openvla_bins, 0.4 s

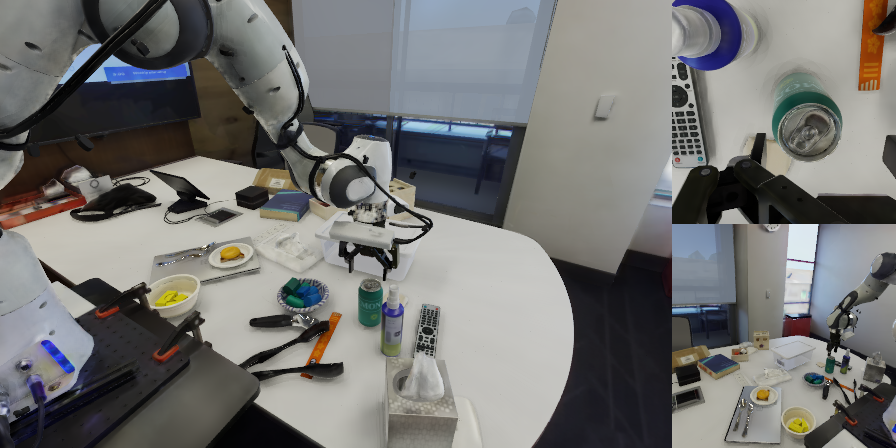R 81 130 825, 2 89 45, -92 -16 36, 86. Camera 649, -2 -89 -46

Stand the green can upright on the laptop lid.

128 128 128 128 128 128 245
